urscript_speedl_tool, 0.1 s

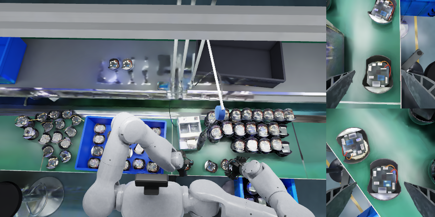R 380 1188 70, -22 96 17, 63 0 78, 79. L 116 1183 81, 36 93 0, 2 -1 -100, 80. Camera 1254, -1 94 35, 100 1 0

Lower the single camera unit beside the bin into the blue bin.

speedl(in_tool([0.000, 0.000, 0.000, 0.00, 0.00, 0.00]), a=5) # right
rq_move(7) # right
speedl(in_tool([0.007, 0.012, 0.028, 0.00, 0.00, 0.00]), a=5) # left
rq_move(7) # left
